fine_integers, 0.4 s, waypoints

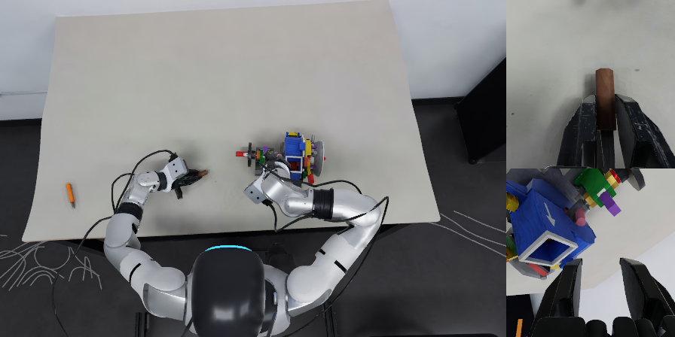R 318 -94 191, 63 -7 -78, 56 73 39, 29. L 341 129 19, 32 -76 -56, -92 -39 0, 13. Camera -10 -36 1051, 34 0 -94, -1 -100 -1
31815,-9391,19131,9414,22918,2461,2939,34100,12898,1935,19909,-13269,10578,1338

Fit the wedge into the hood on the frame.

30173,-6453,20796,14868,24365,4312,2816,32863,10537,7043,18870,-14207,13092,0
